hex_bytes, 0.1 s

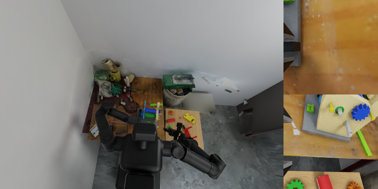R 293 1334 297, -47 67 58, 85 51 9, 64. L -6 1356 368, 1 97 24, -99 -2 12, 30. Camera 1424, 2 88 47, 100 -2 0

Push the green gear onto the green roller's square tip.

81C80480D7ED80280F6567F27FD7BE8117F87EEB71
